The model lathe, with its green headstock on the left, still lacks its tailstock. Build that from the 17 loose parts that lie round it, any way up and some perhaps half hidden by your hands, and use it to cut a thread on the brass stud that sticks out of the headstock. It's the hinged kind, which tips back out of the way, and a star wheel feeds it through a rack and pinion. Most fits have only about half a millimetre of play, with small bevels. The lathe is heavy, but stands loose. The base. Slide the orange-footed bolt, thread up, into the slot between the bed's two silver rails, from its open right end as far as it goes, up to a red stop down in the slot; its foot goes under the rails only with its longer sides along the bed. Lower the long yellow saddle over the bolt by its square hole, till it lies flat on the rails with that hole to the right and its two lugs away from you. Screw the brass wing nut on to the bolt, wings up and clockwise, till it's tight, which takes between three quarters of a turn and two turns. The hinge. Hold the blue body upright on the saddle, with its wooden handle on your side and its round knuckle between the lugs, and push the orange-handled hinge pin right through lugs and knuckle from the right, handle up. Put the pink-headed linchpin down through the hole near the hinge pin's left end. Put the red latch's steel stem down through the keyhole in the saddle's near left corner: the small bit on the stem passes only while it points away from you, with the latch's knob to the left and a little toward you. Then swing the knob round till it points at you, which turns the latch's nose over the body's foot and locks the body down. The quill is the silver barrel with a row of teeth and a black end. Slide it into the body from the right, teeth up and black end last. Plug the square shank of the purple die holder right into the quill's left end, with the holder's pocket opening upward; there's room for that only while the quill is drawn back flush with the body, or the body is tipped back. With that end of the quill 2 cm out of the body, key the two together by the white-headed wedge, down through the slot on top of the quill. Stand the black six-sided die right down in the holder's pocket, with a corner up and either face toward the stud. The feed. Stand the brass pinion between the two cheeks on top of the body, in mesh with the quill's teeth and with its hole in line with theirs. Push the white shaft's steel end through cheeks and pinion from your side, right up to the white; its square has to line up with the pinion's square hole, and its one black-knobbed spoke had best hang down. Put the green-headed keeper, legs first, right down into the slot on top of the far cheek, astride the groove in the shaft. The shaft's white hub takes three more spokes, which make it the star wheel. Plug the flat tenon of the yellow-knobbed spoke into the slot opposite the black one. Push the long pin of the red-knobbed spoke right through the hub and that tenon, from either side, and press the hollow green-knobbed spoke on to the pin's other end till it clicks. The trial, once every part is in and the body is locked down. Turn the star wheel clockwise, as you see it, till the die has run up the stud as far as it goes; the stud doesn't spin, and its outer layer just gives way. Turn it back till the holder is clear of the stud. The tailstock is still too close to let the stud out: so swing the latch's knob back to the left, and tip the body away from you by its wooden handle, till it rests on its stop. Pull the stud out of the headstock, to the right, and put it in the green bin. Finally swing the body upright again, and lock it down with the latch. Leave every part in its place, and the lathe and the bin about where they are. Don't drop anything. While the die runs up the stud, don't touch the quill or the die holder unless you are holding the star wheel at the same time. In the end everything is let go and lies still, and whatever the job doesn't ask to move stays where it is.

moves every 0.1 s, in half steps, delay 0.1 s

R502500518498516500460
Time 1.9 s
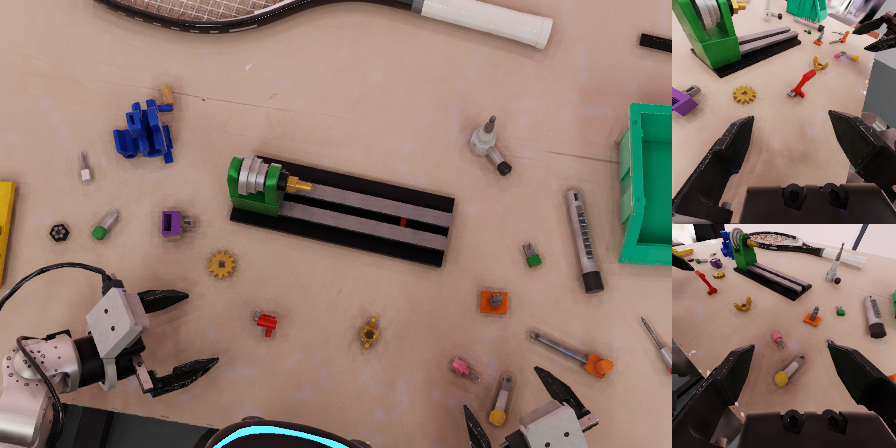C574 R545723269460546579588497546082e548694191 L466725284585539535546477414082e425696225

R503502536496532501460
R500500549496542503464
R498502549495544503484
R499504545494540501494
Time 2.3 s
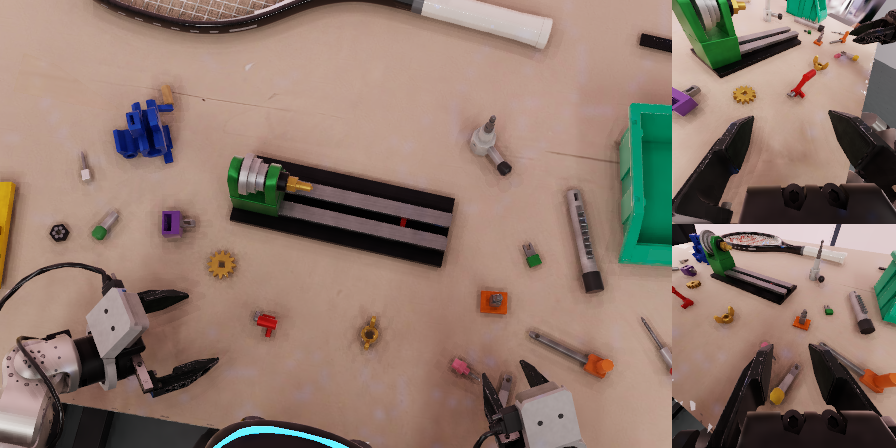C574 R546723275475546585596499529037e546697193 L466725284585539535546477414082e425696225

R497504537494534501500
R498504529494528501500
R497502517496516501500
R496502513496512499500
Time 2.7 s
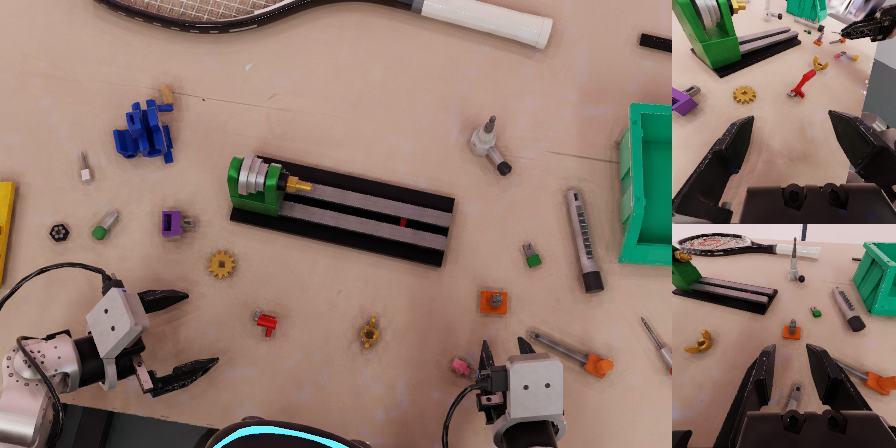C574 R546723282492548587600501508034e542703199 L466725284585539535546477414082e425696225

R497500515498512498500
R496496519500514500500
R495498517500514500500
R495498517500512500500
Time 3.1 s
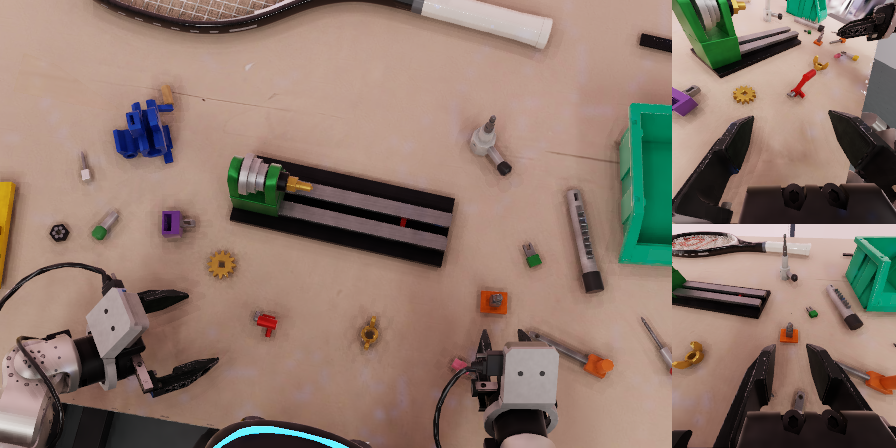C574 R546724284501550587600501498034e540706203 L466725284585539535546477414082e425696225

R495498517500512500500e496510523
R496496511500506498500
R493496505
R493496504
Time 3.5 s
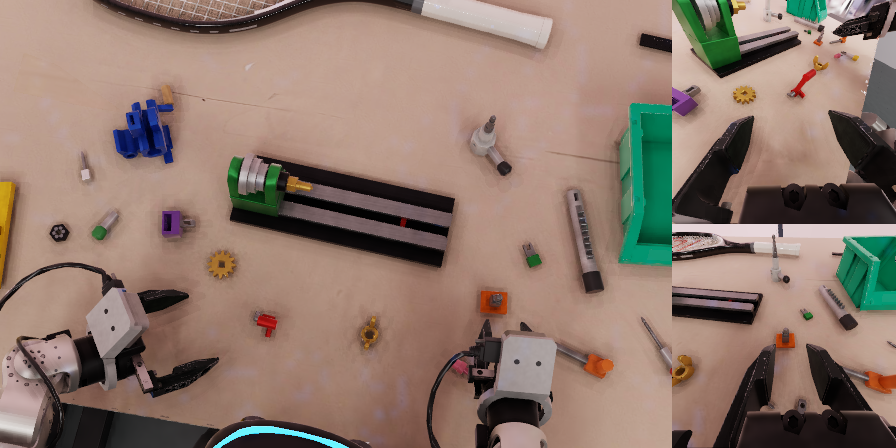C574 R547724286507551586600499492034e539707205 L466725284585539535546477414082e425696225

R491494506
R491494506
R491494504
R493494504
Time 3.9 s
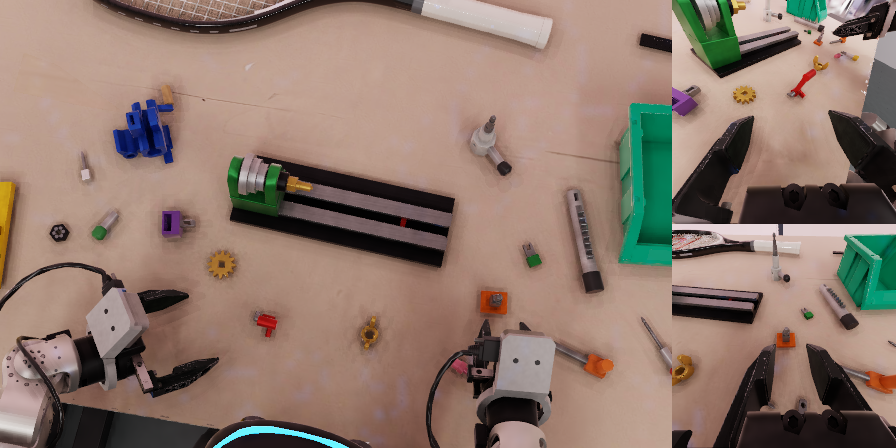C574 R546724286507551586600499492034e540707206 L466725284585539535546477414082e425696225

R496496503
hold
hold
hold
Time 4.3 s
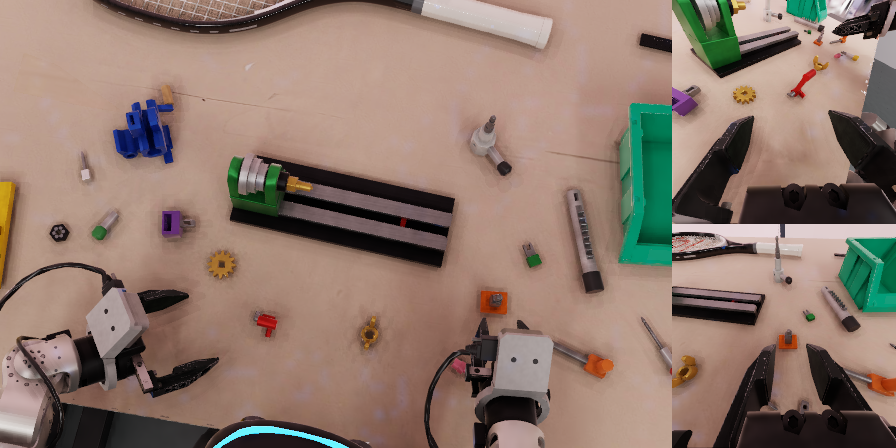C574 R546724287506550586600499493034e540707206 L466725284585539535546477414082e425696225

R498510513
R501520526500500502500
R502520522
R506520519
R504518520
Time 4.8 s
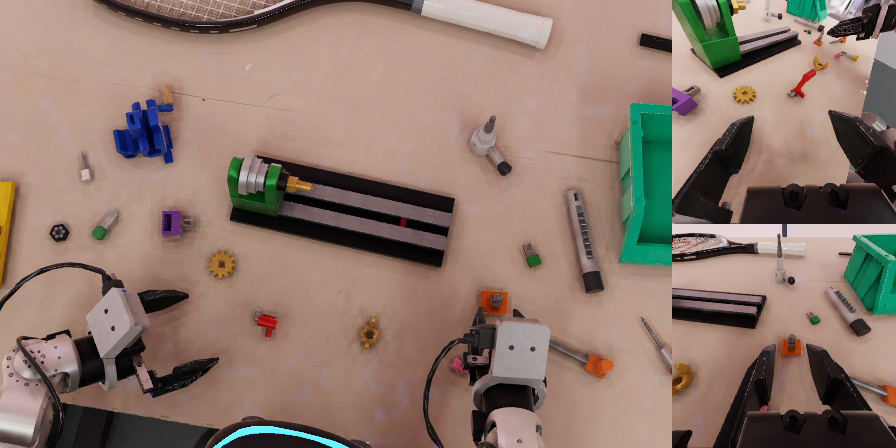C574 R545726290505550586600501494034e540708209 L466725284585539535546477414082e425696225

R504520522500500500500
R505516513
R504512511
R504510511
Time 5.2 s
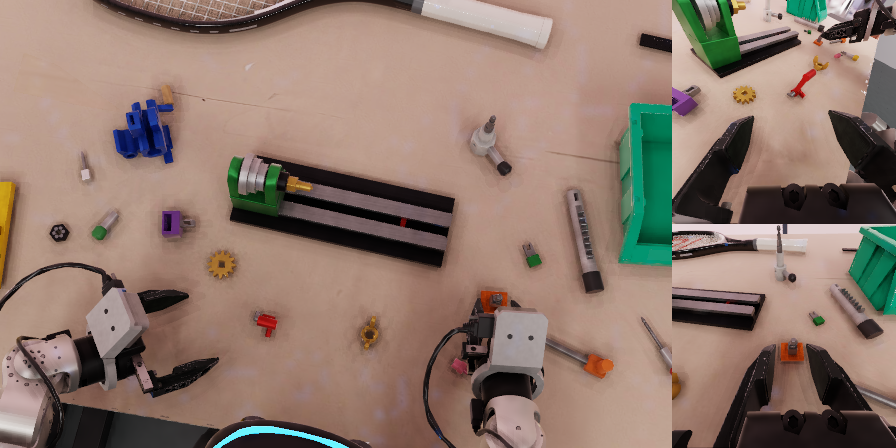C574 R545728293504550587600502494034e541709211 L466725284585539535546477414082e425696225

R504510511
R502512512
R503510514500502502500
R502510512
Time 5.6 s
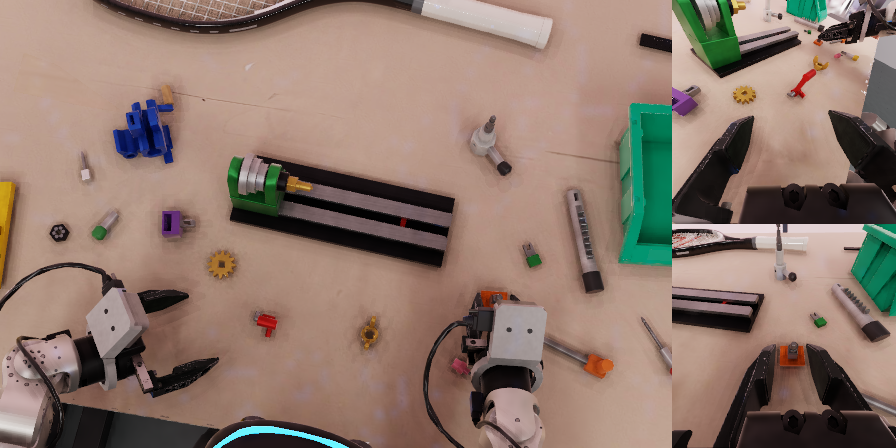C574 R545730295504550587600502494034e541709213 L466725284585539535546477414082e425696225

R504506507
R503502504
R502500502500500498466
R502500502500500498466
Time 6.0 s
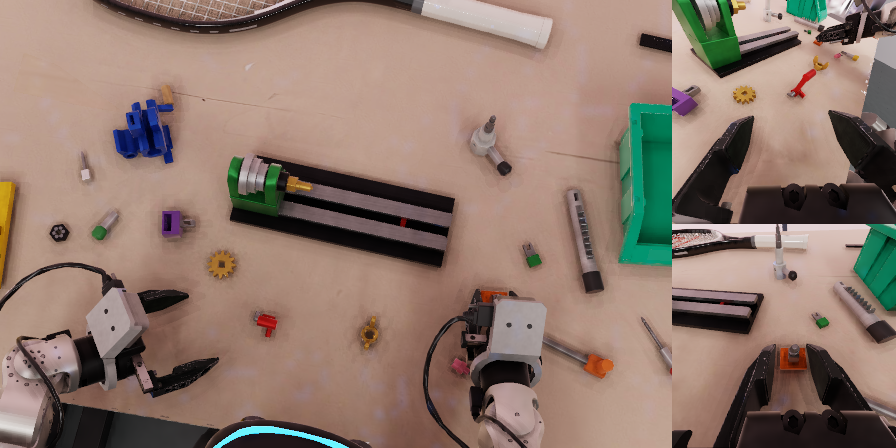C574 R546731296504550586600503494027e541709213 L466725284585539535546477414082e425696225

R502500502500500498480
R502500502500500500490
R502500502500500500490
R502500500500500500490
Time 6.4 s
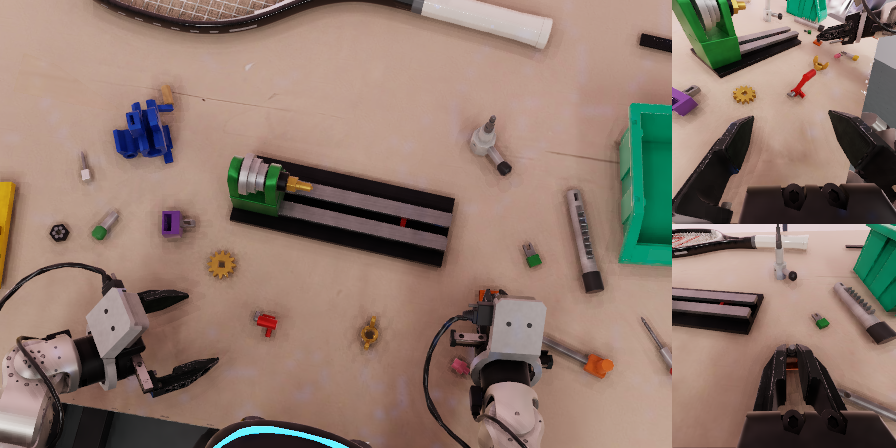C574 R545731296503550586600502495011e541710214 L466725284585539535546477414082e425696225

hold
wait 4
R500490498
R500480498
R497462496
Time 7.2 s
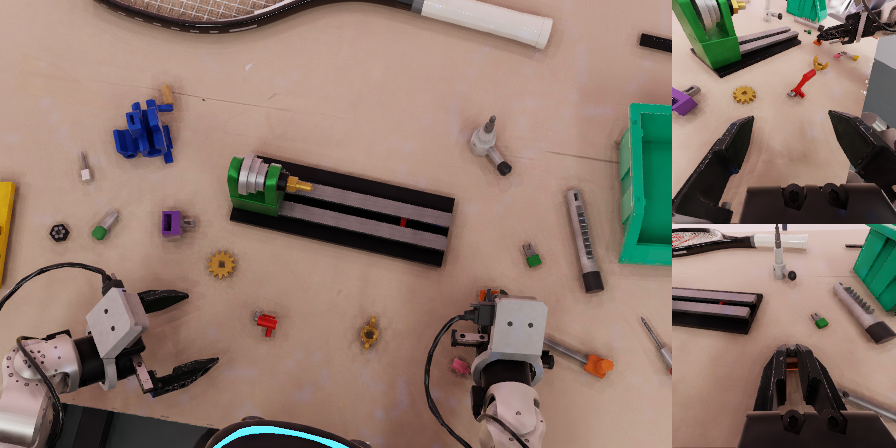C574 R546730296504551586600502494011e541710214 L466725284585539535546477414082e425696225

R497448496
R494448522503506504490
R495456544503512504490
R484488562502518502490
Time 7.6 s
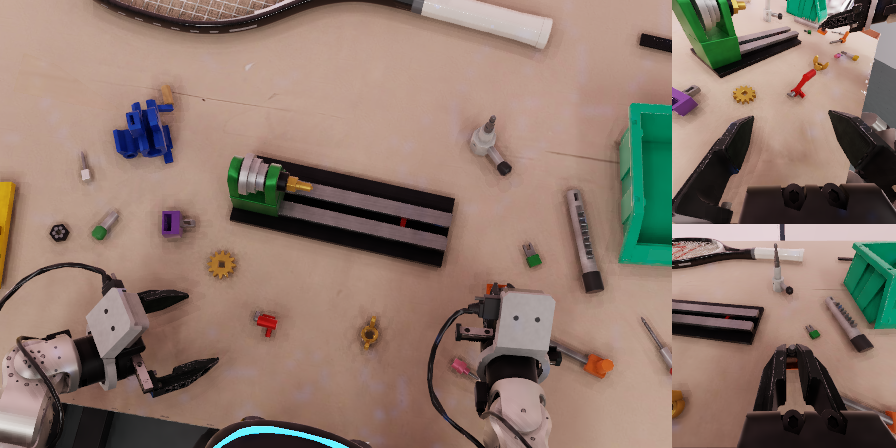C574 R546722298507549587600502492011e540710218 L466725284585539535546477414082e425696225

R482518561498518498490
R480532555497516496490
R484520542499508496490
R486518531499506496490
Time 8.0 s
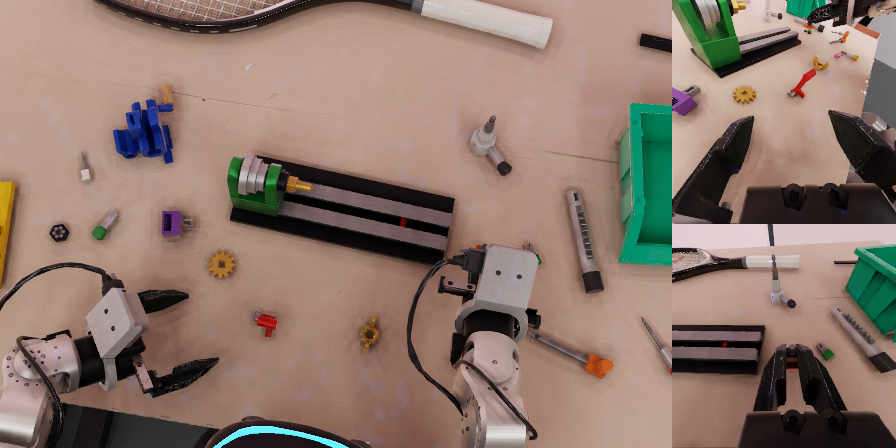C574 R544724308516550585598502480011e535711229 L466725284585539535546477414082e425696225

R483516528501504496490
R483516526501504496490
R480512522
R484506520503502495490
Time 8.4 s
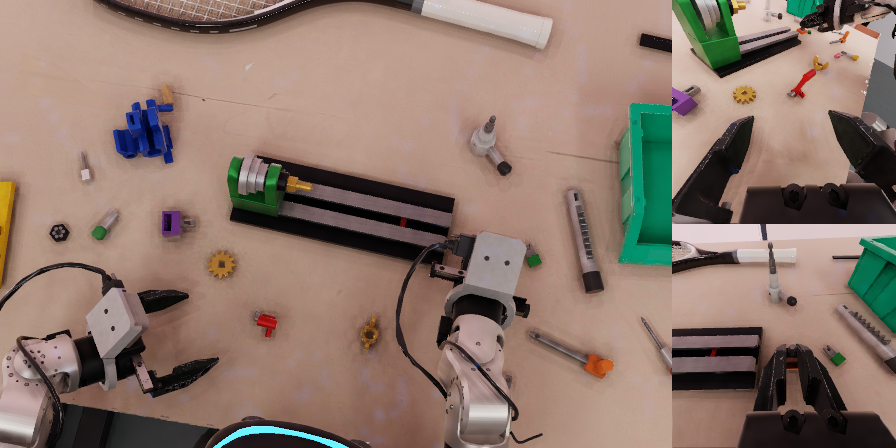C574 R543728311520550584597500476011e533711231 L466725284585539535546477414082e425696225

R485502517
R480496514
R476492513
R474490511
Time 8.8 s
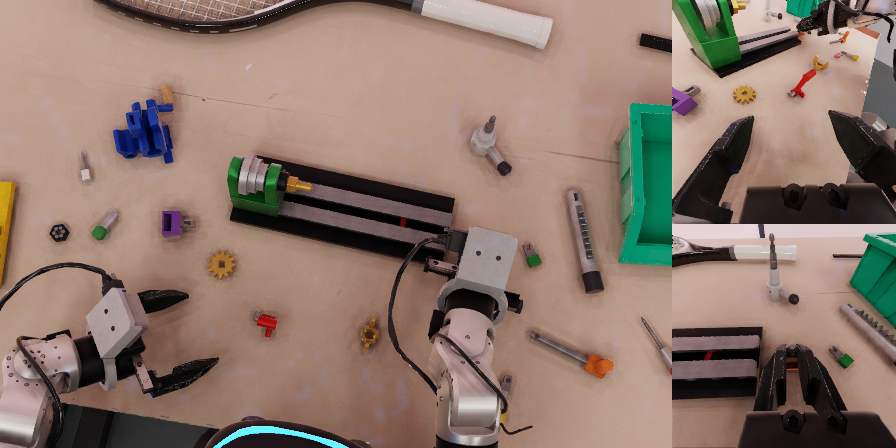C574 R542730313523550584597498475011e532711232 L466725284585539535546477414082e425696225

R474490511
R482490510
R485490509
R487490509
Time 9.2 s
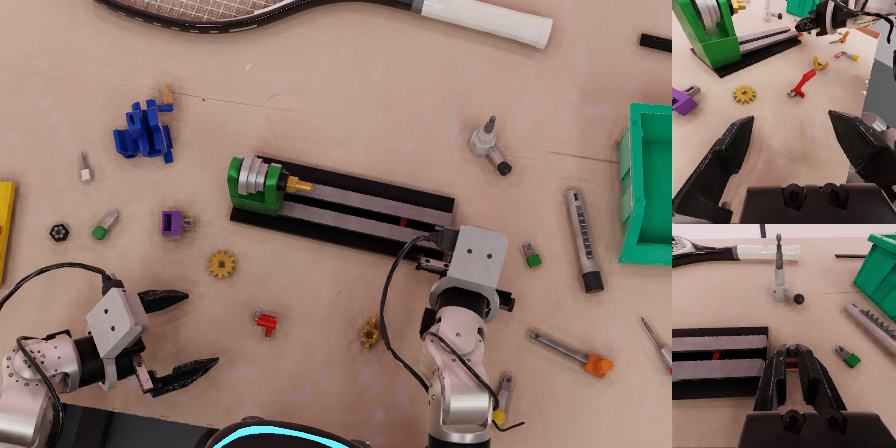C574 R541730313523550583597498475011e531711232 L466725284585539535546477414082e425696225

R487490509
R487490509
R491494506
R495496503
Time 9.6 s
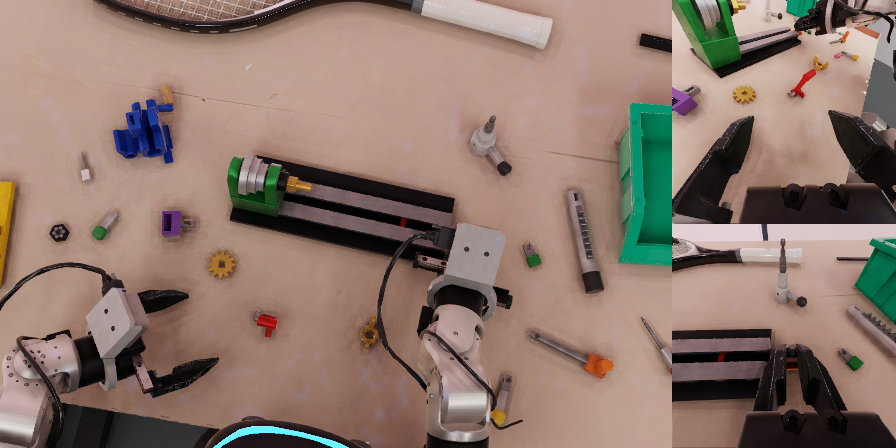C574 R539729314522549584597498476011e530711233 L466725284585539535546477414082e425696225

R496498503
hold
hold
hold
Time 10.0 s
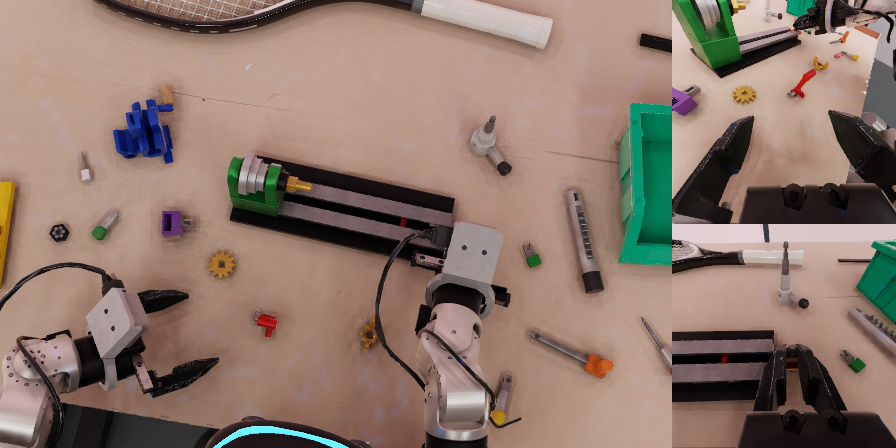C574 R539729314522549585597498476011e530711233 L466725284585539535546477414082e425696225

hold
R498500500
R494500501
R490500502
R490500502
R490500502
R494500501e504500501 Le500500500
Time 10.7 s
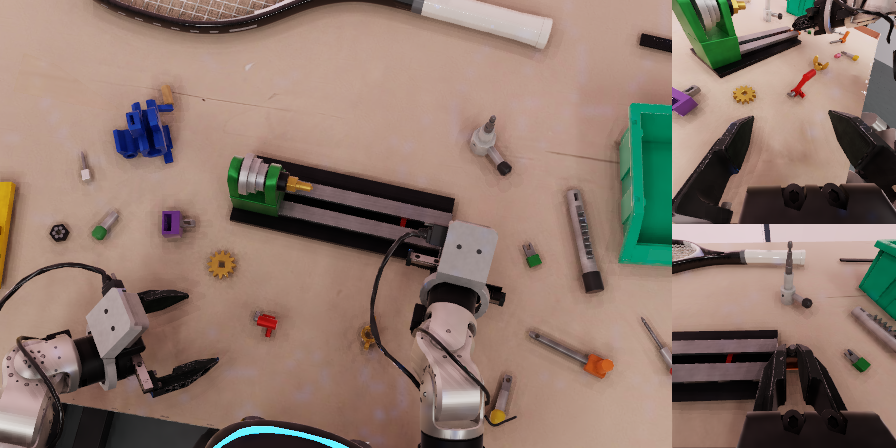C574 R538729315522549585597498476011e530711233 L466725284585539535546477414082e425696225

R494500501
R488500502
R488502502
R486502503
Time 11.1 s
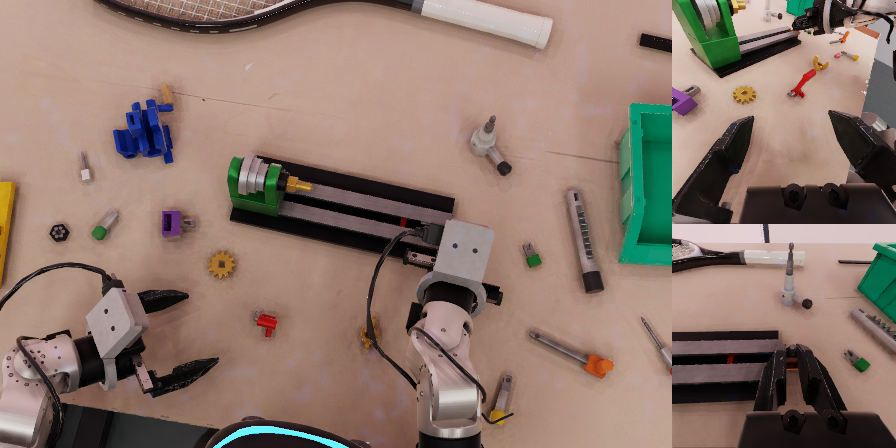C574 R537728315524548584597496475011e530711234 L466725284585539535546477414082e425696225

R488502502e502500502 Le500500500
R486500503
R486500503
R486500503500494502490
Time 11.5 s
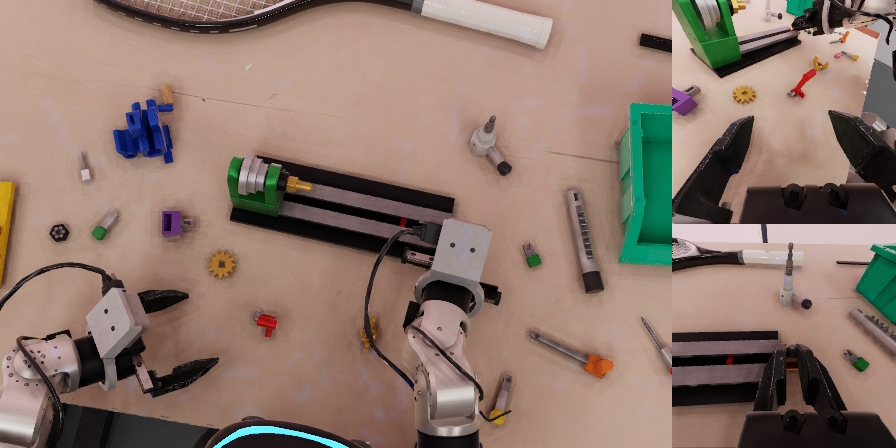C574 R537728315526548584596495473011e530711234 L466725284585539535546477414082e425696225

R486502503500494502490
R486502503501494504490
R486500503499496504490
R500500500500500500490
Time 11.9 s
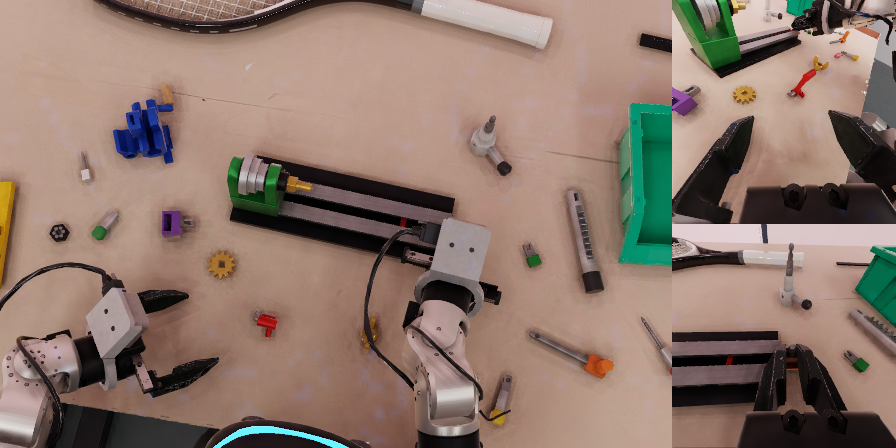C574 R537728315526548584596495474011e530711234 L466725284585539535546477414082e425696225

hold
hold
hold
hold
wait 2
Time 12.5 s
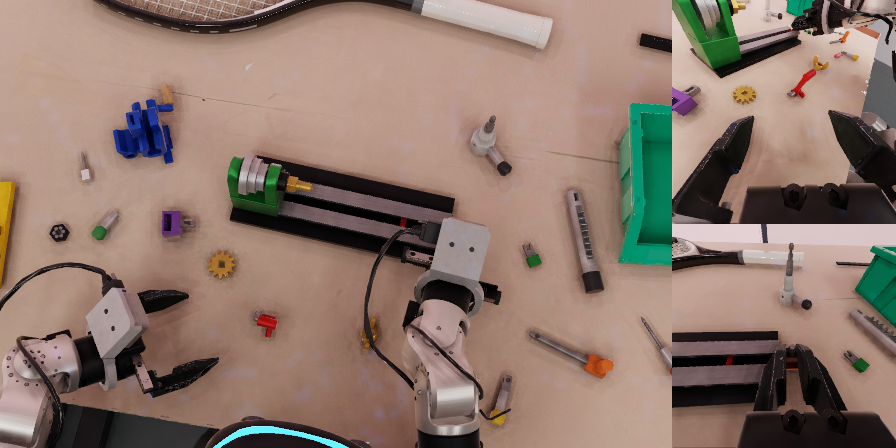C574 R537728315526548584596495474011e530711234 L466725284585539535546477414082e425696225

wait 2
R498500498500498500490
R495502497502494500490
R495500497
R495498497
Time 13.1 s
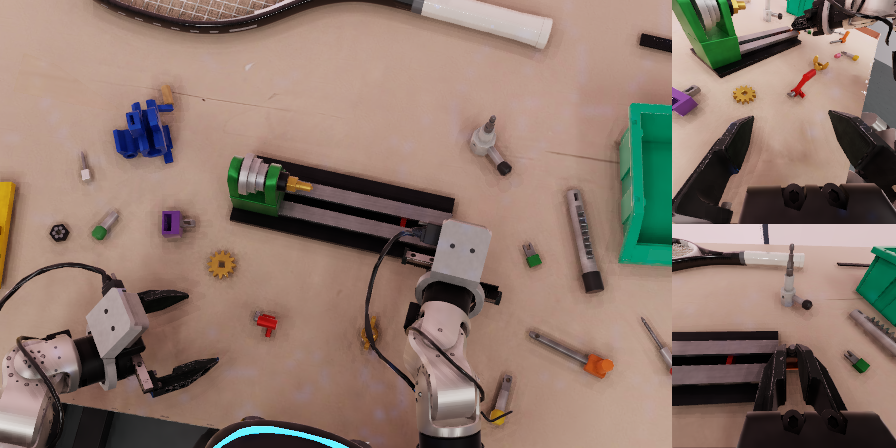C574 R537728315525547585597495475011e530711233 L466725284585539535546477414082e425696225

R495500497
R497500496496500503490
R497502496493500504490
R498506498489500504490
